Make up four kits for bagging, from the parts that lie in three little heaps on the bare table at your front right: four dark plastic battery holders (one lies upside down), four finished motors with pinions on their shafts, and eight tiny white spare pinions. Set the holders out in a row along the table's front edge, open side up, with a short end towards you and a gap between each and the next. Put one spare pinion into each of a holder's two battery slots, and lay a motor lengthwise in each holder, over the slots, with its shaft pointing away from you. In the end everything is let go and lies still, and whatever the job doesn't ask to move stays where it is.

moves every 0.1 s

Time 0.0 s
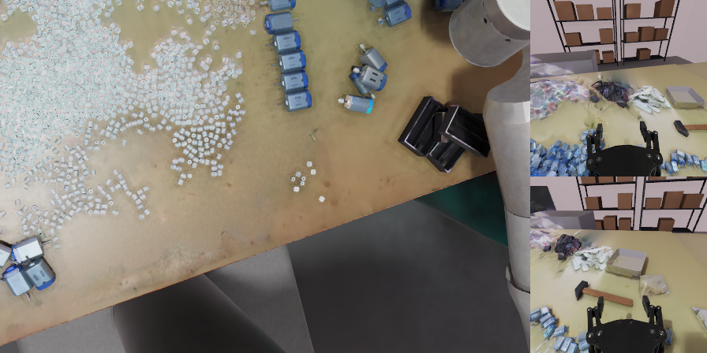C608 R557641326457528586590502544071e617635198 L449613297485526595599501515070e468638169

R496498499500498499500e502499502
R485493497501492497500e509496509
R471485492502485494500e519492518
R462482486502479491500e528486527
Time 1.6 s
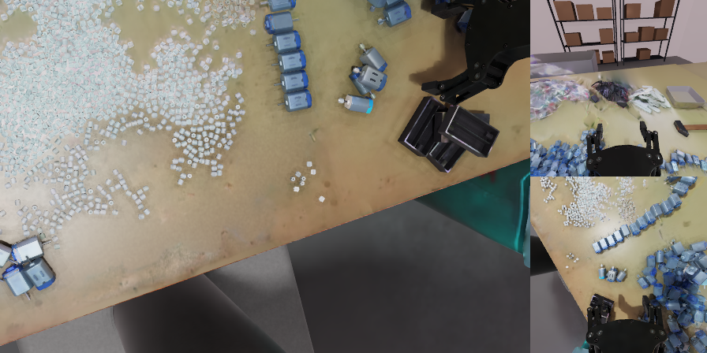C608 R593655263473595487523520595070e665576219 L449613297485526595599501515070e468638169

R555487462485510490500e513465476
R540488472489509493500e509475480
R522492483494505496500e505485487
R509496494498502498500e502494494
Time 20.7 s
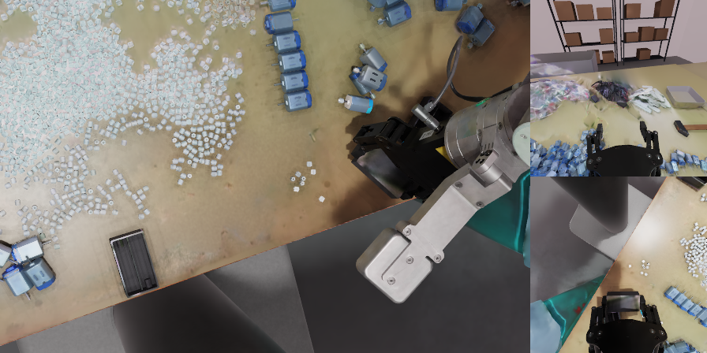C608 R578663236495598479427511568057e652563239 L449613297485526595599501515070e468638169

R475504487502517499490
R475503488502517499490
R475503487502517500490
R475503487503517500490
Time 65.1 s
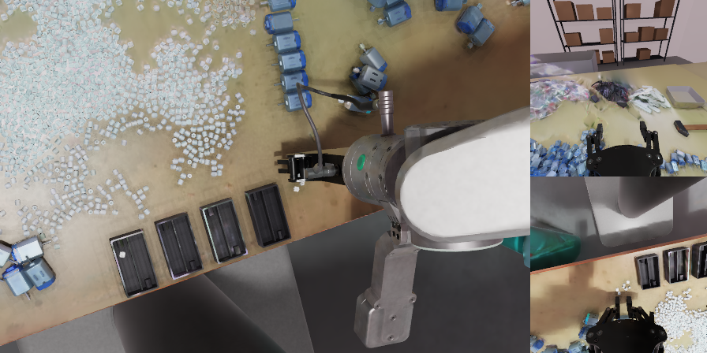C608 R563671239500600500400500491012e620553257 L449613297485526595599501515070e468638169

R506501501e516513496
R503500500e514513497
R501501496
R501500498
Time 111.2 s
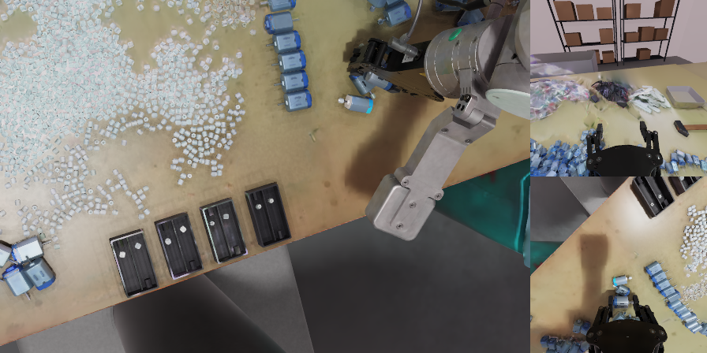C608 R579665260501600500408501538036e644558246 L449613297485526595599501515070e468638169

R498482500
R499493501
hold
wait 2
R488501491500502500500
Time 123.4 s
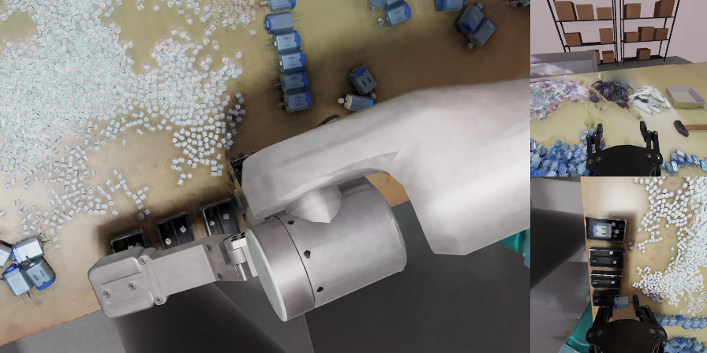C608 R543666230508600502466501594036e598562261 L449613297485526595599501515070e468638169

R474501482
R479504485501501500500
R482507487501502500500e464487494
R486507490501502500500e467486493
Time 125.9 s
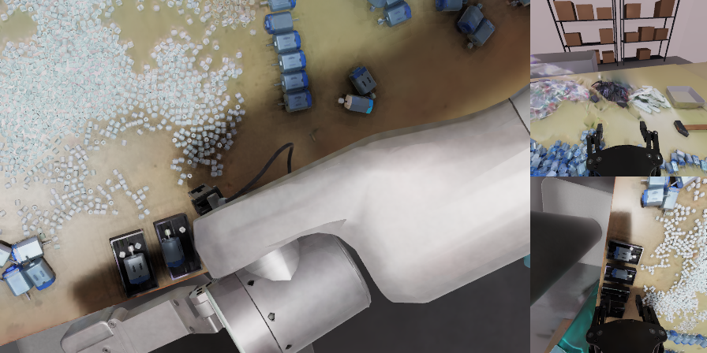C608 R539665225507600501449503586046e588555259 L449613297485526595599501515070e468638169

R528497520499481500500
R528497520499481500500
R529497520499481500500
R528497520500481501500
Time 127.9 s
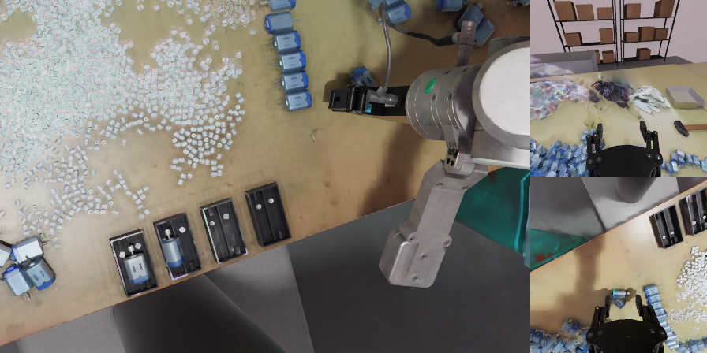C608 R575666252503600500401503515047e631545251 L449613297485526595599501515070e468638169

R503501501
Re510509497
Re509509497
R499501498
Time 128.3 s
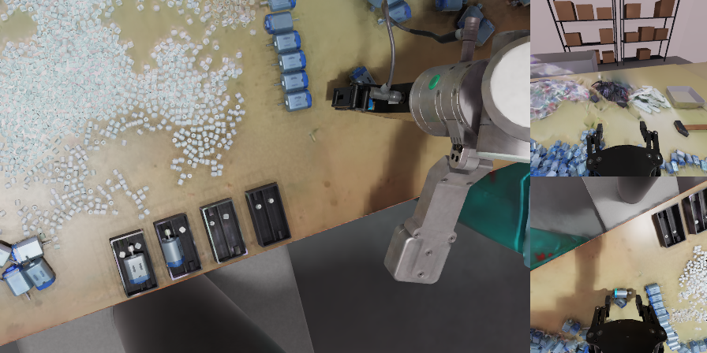C608 R576666252503600500401503515047e634548250 L449613297485526595599501515070e468638169

hold
hold
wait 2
R500511500500500501500
R500522500500501502500
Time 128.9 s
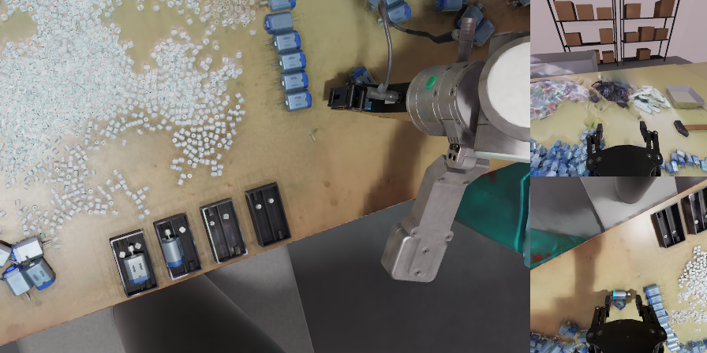C608 R575668253501600500401501515047e635550251 L449613297485526595599501515070e468638169

R502519498e510525499
R503513497e513525497
R500511497
R501508498500501500483
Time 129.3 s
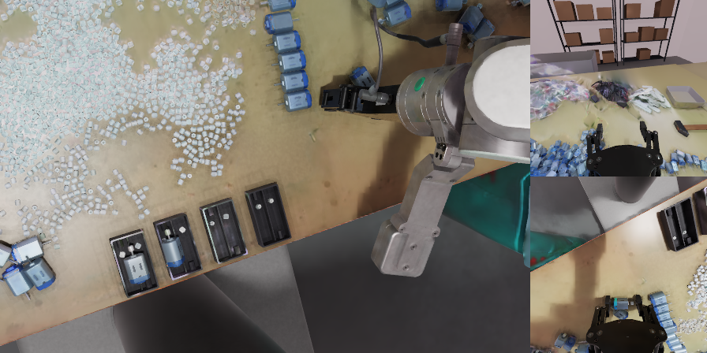C608 R576674252501600500401501516044e637557251 L449613297485526595599501515070e468638169

R500503500500500500483e503506499
R499501500500500501488e503504498
R500501499500500501494
R501500500500500500494
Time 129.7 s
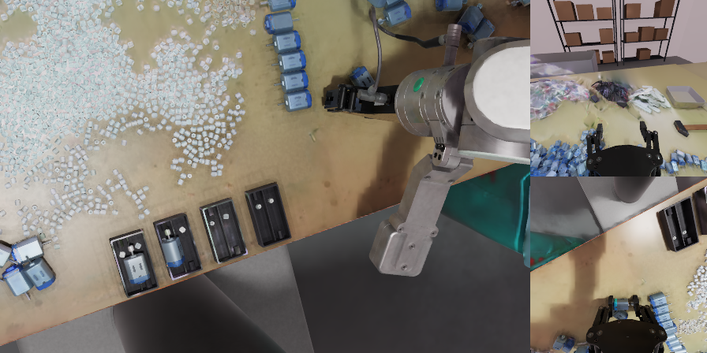C608 R576674252500600500401500516036e638558250 L449613297485526595599501515070e468638169

R501500500500500500494
R500495500500500500504
R500490500
R499480500e516504489
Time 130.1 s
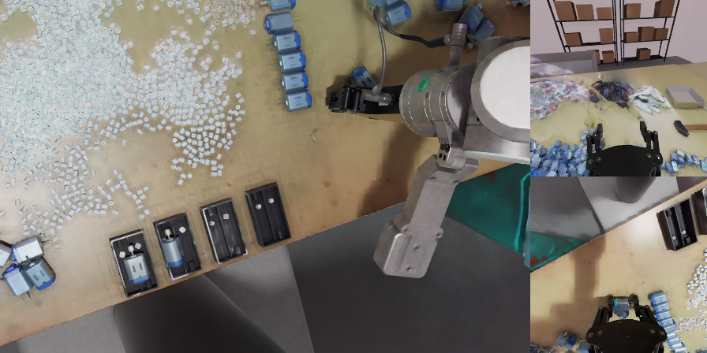C608 R577671252501600500401501516036e639557250 L449613297485526595599501515070e468638169

R499472501e520503486
R498482499
R498493500
R499498500
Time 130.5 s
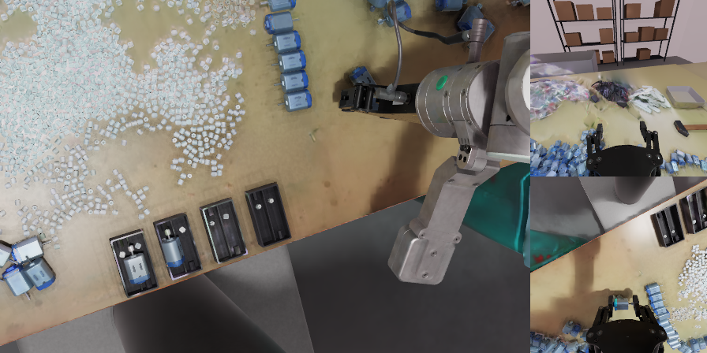C608 R576666252500600500401501516036e643558247 L449613297485526595599501515070e468638169

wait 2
R492499495500505500500
R486500489500511500500
R482501484500514500500
R482502483500516500500
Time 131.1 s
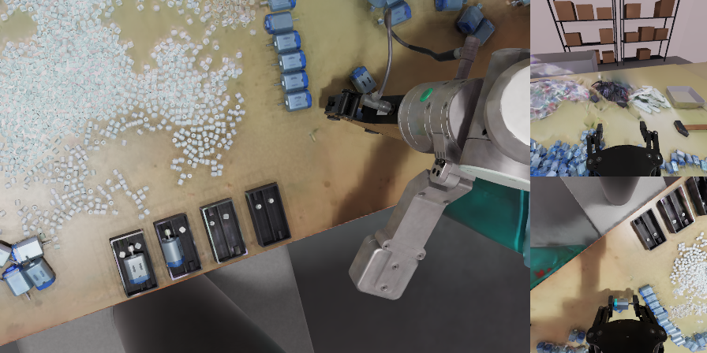C608 R572665249501600501406500534036e640560249 L449613297485526595599501515070e468638169

R481502483499517500500
R481502483499517501500
R480501484500516501500
R481501482499517500500
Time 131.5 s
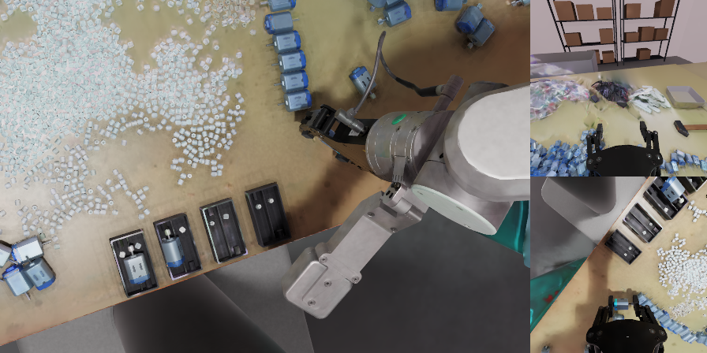C608 R565666243501600501418500557036e634564253 L449613297485526595599501515070e468638169

R481502482499517500500
R481502483500517501500
R481502482499517501500
R481502481499517501500
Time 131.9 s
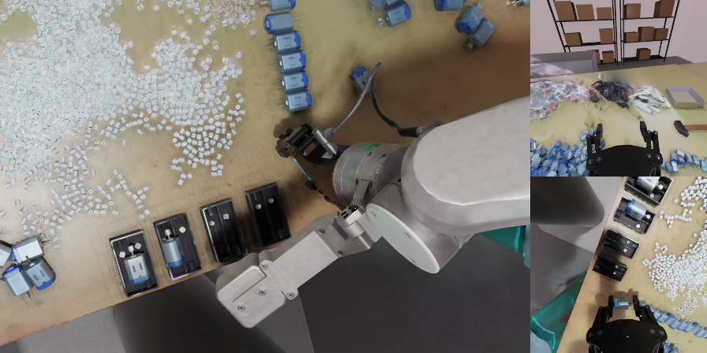C608 R558666237500600501436499577036e628571255 L449613297485526595599501515070e468638169

R481502482499517500500
R481502481499517500500
R482500489502516499500e454467518
R481500491503518498500e455476515
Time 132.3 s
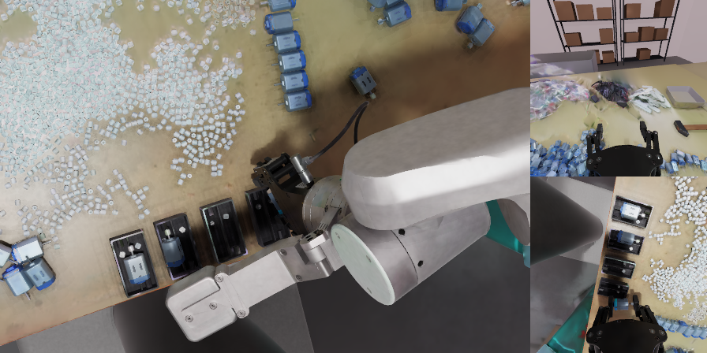C608 R551666230498600497451502587036e619571259 L449613297485526595599501515070e468638169

R481504489503517498500e458491511
R481506488503514498500e461501508
R483508488502510498500e465503506
R486507490501505499500
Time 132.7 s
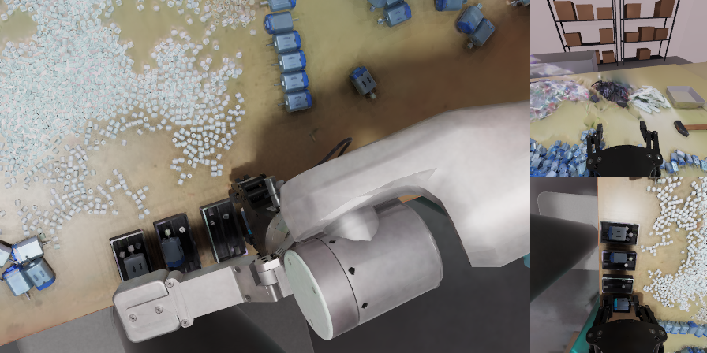C608 R545668225500600500466500594036e607569261 L449613297485526595599501515070e468638169

R490506493500503499500
R492505494500503500500e479489502
R492503495e477482502
R495502500502501500500
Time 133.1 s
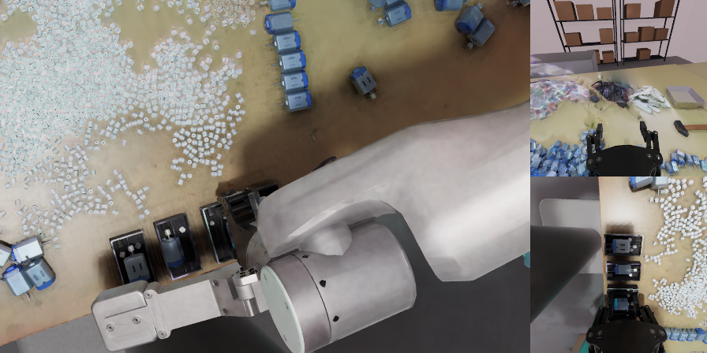C608 R542670222500600499470501595036e599566261 L449613297485526595599501515070e468638169

R495502499501502500500
R495503497500502500500e480486499
R496503497e479482499
R498501503
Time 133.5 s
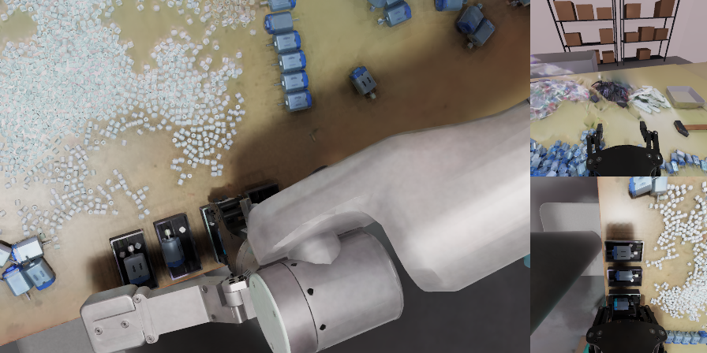C608 R540671221499600499472501596036e593562261 L449613297485526595599501515070e468638169

R500500503
hold
hold
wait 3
R500500500500501500514
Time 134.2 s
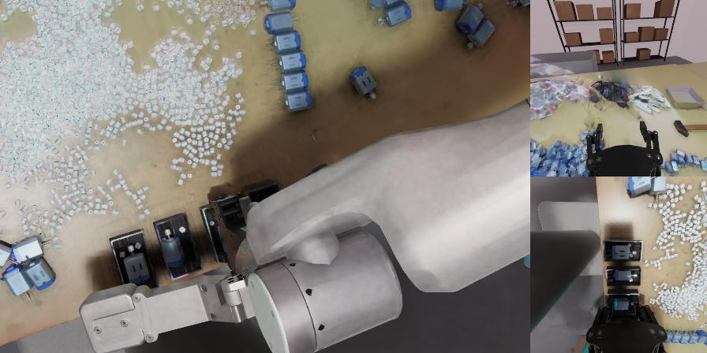C608 R540671221500600499472501596037e593560261 L449613297485526595599501515070e468638169

R500501500500501500511
R501488502501500500509e497482498
R502474503e499469496
R511474512501497500500
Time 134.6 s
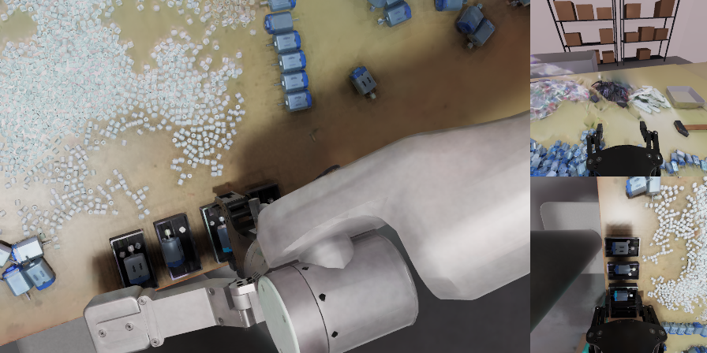C608 R542665222500600499471501596046e594554260 L449613297485526595599501515070e468638169

R520481521501496500500
R519489517
R520496518500497500500e519479494
R524501521500493500500e521478493
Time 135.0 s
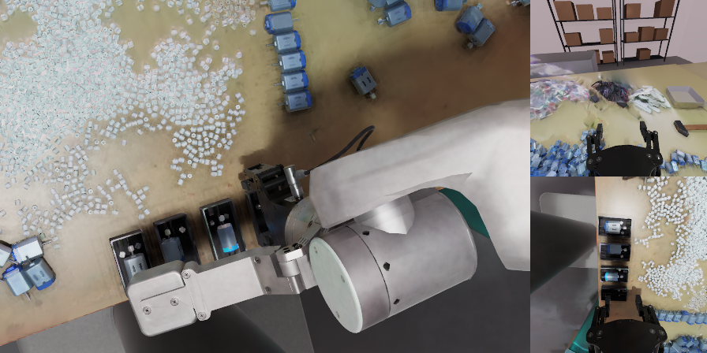C608 R549662229500600499465500594046e603548259 L449613297485526595599501515070e468638169

R521500519501495499500
R520500516500496500500
R523501519500493500500
R528501523500492500500
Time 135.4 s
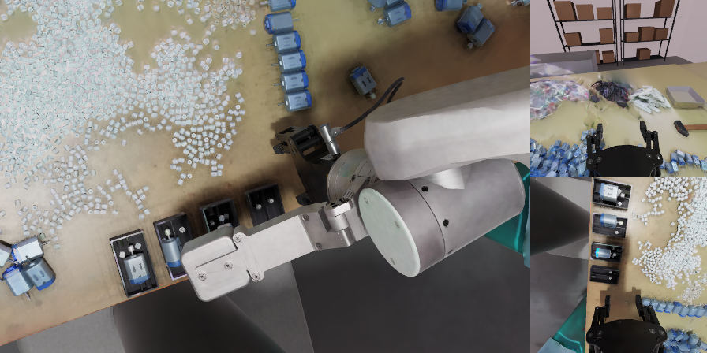C608 R557663238500600500455500589046e611542257 L449613297485526595599501515070e468638169

R526501523500492500500e529495491
R525500522500493499500e531500492
R523502520500495500500
R521502518500496501500
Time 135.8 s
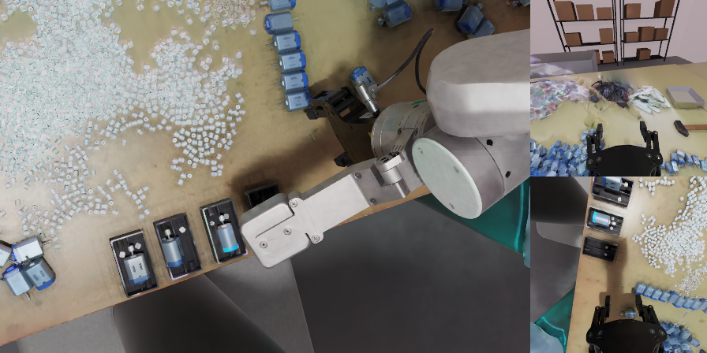C608 R567663246500600500445500584046e621541254 L449613297485526595599501515070e468638169

R521501519500498500500
R519502518500498500500e526509492
R516503517e529516493
R513505510499501501500
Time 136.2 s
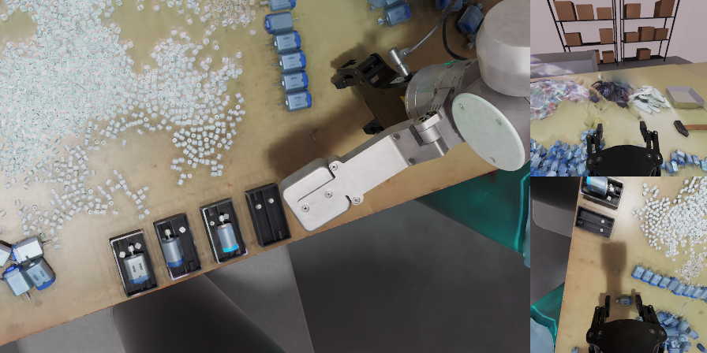C608 R574664253500600500442500582046e629542251 L449613297485526595599501515070e468638169

R510504508500500501500
R509503507
R507502506500499500500e517515495
R506502506e519519495
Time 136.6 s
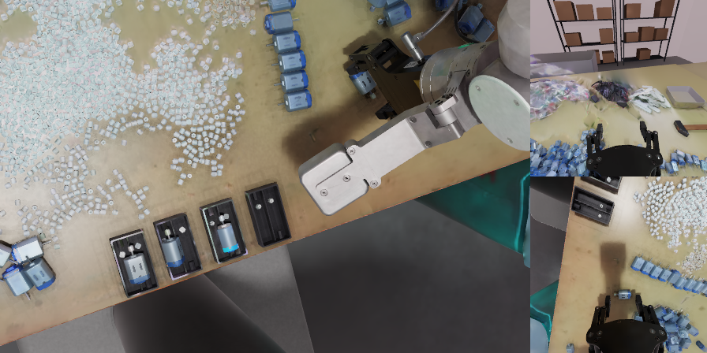C608 R577665257501600501440500580046e634544250 L449613297485526595599501515070e468638169

R504503503
R504503503
R504502504500499500500e512512496
R504502503e514516495
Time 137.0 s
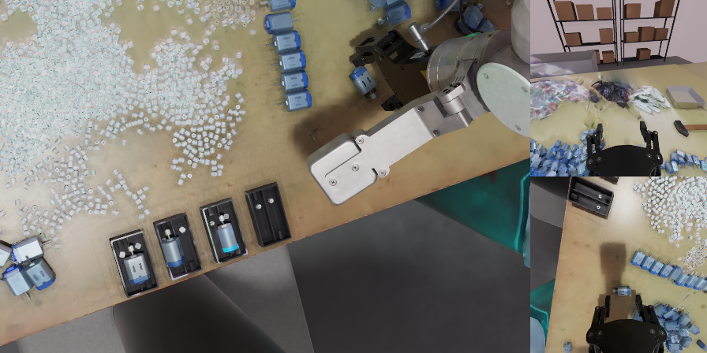C608 R579666259501600501440500580046e638548248 L449613297485526595599501515070e468638169

hold
R500501498
hold
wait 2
R499512499500499501500
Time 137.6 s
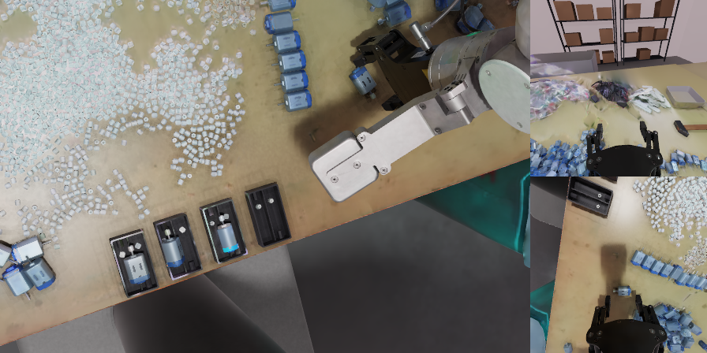C608 R579667259500600501440499580046e640551248 L449613297485526595599501515070e468638169

R499523499500498501500
R501519497
R502512497e507521498
R500510499e511523496
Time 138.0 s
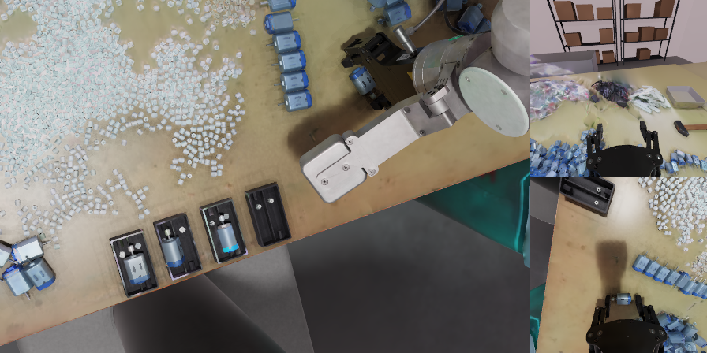C608 R579672259500600501438499579046e640556249 L449613297485526595599501515070e468638169

R501509497499501500483
R501504497499500500483
R501500500500500500488
R501500501500500500494
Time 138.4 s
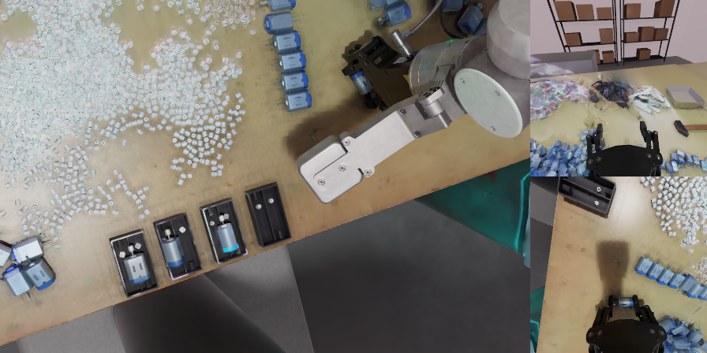C608 R579674258500600500439499579036e641559248 L449613297485526595599501515070e468638169

R500500500500500500494
R500500500500500500495
R500495500500500500505
R500490500
R499480501
R499472501e514497488
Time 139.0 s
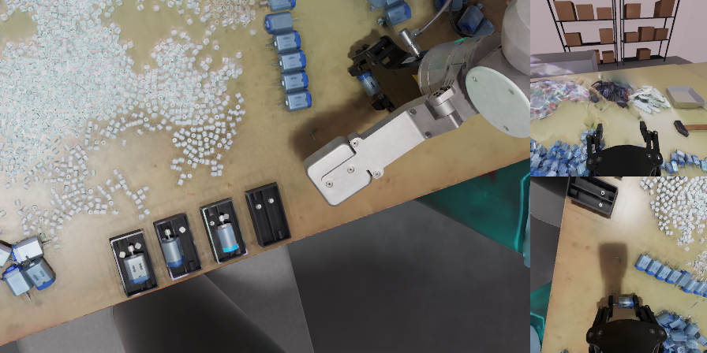C608 R579669258500600500438500579036e643558247 L449613297485526595599501515070e468638169

R499480502e512501490
R498494501
hold
hold
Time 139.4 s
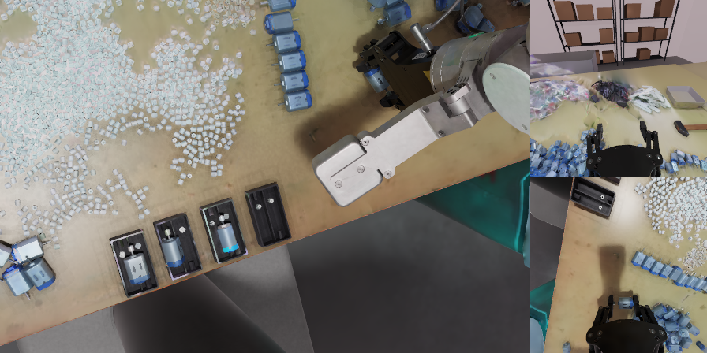C608 R579666258500600500439499579036e645557245 L449613297485526595599501515070e468638169

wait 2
R500500500500482500500
R500500500501464500500
R502499500501458499500
R501498501500458499500e503503498
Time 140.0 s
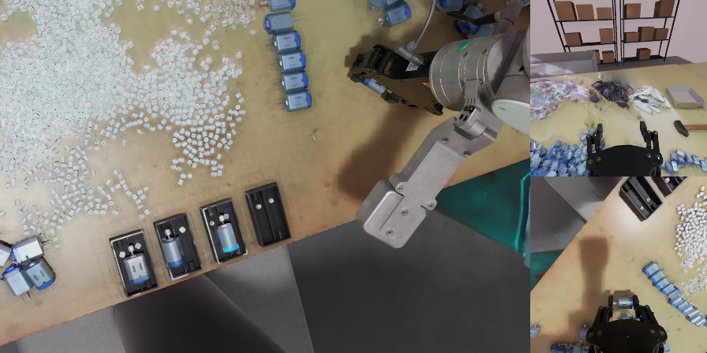C608 R579665258499600501408499540036e644555246 L449613297485526595599501515070e468638169

R501499501500457499500e505509497
R501501500500459500500
R502501499500459499500
R501500501500458499500
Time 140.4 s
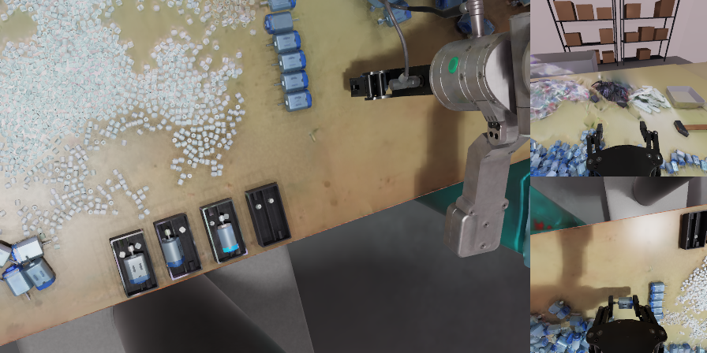C608 R579666258499600501402499478036e644556246 L449613297485526595599501515070e468638169

R495500495500470499500e500509501
R490500488500482499500e499513502
R485502480499484501500
R485502479499481500500
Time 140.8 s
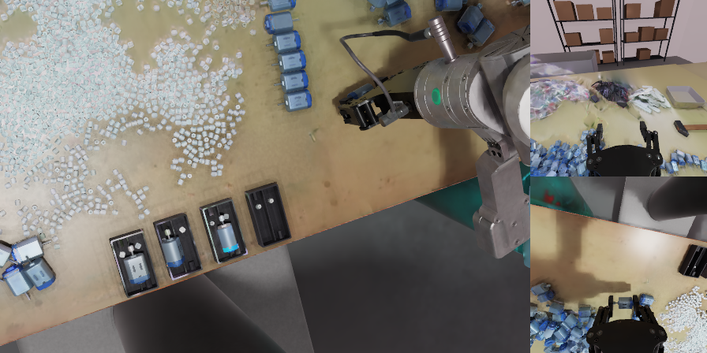C608 R575666254500600501413500450036e642559247 L449613297485526595599501515070e468638169

R484501480499480500500
R484501480500479500500
R485501480500479500500
R484501480499480500500
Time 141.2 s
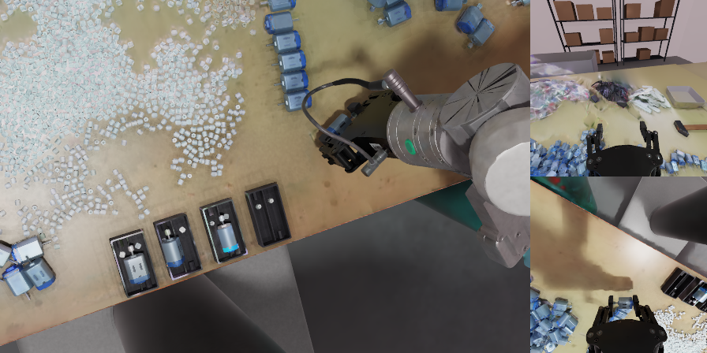C608 R569666246499600501431500427036e637559251 L449613297485526595599501515070e468638169

R484501481499480499500e484507510
R484501481500480499500e483508510
R484501479499480500500
R485501479499479500500
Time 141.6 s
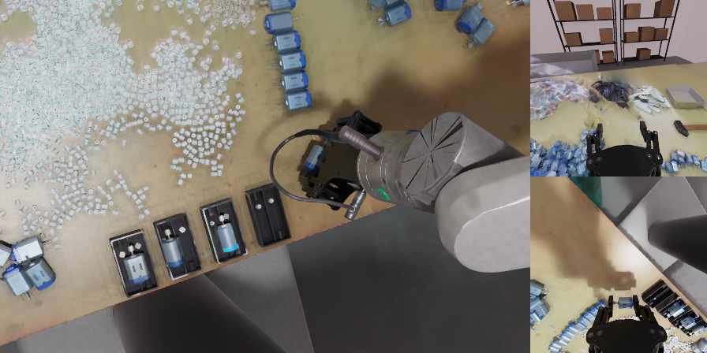C608 R563666239500600501454501411036e629561255 L449613297485526595599501515070e468638169

R485501481500479500500
R485501480499480500500
R485501480499480500500
R486501482500480500500
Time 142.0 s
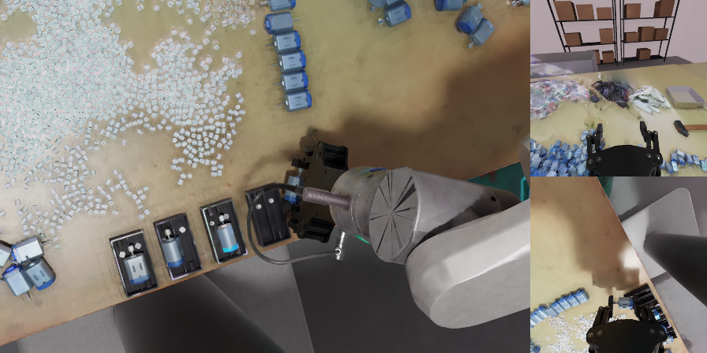C608 R557667232499600501481501402036e621562258 L449613297485526595599501515070e468638169

R491501488500488499500
R492502490499489499500
R492502491500487500500
R493503491500488500500
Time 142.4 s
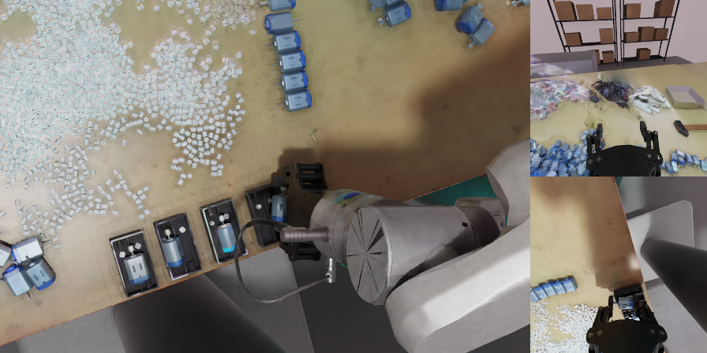C608 R554667228500600501498501400036e615563260 L449613297485526595599501515070e468638169

R495504492500488500500e484495504
R496505494500488500500e483492503
R498505498500488499500
R499504499500491499500
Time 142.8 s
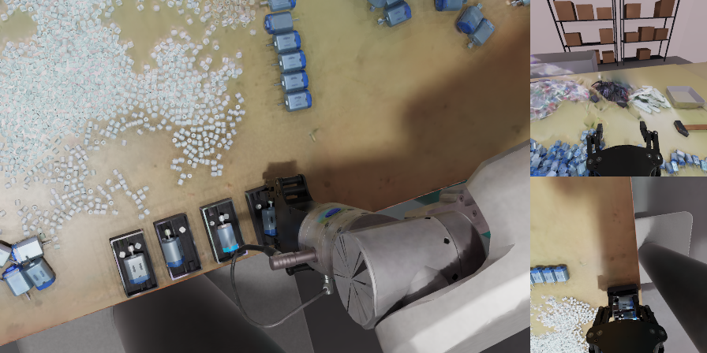C608 R552669225499600500515500401036e609562261 L449613297485526595599501515070e468638169

R500505500500490499500
R501507499500487499500e485489501
R502505500500492499500e487488501
R502501504
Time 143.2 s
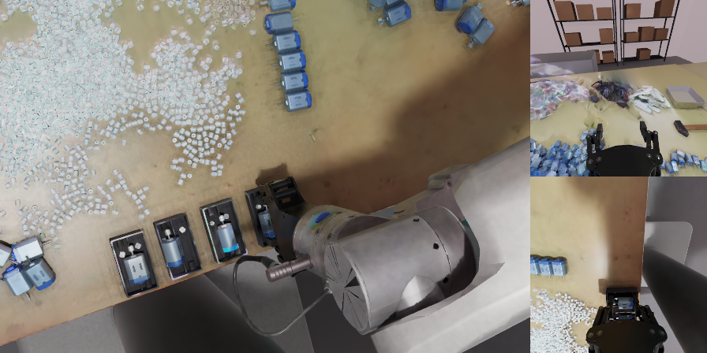C608 R552671225500600499527500404036e606560261 L449613297485526595599501515070e468638169

R501500503
R501501502
hold
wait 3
R500500500500500500514
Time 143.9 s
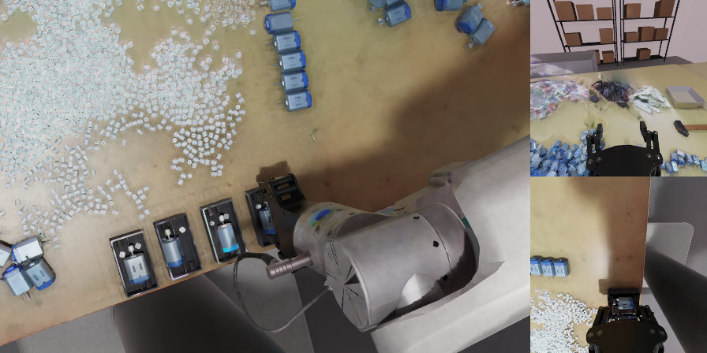C608 R553671225500600500527500404037e606559261 L449613297485526595599501515070e468638169

R500500500500500500511
R500491500500500500508
R500482500e498477498
R495473499500500501524e494468496
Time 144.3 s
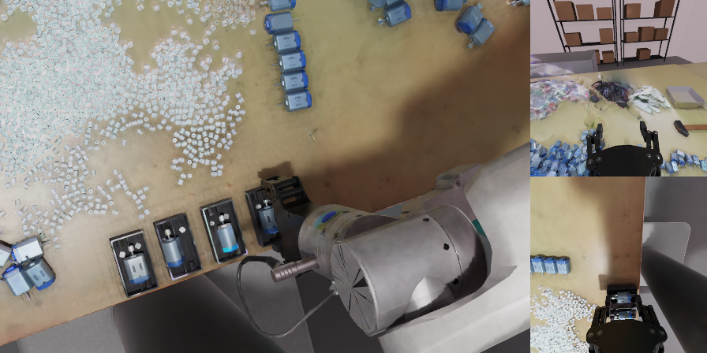C608 R552666225500600499527499404049e605555260 L449613297485526595599501515070e468638169

R491469500501500500524
R482466498502499501516
R475465497
R483479498e484476494
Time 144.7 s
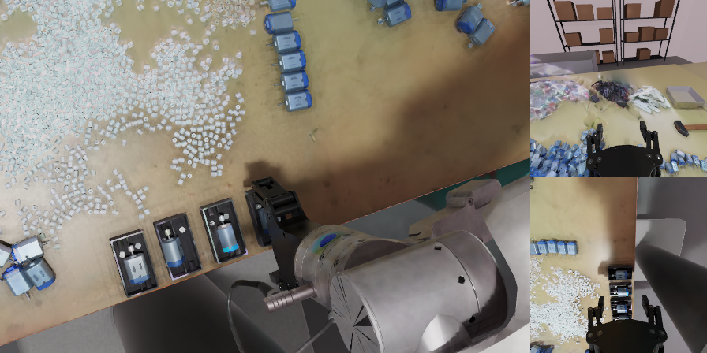C608 R546654223500600499527499404069e601545259 L449613297485526595599501515070e468638169

R493492502e490485496
R500499502
hold
hold
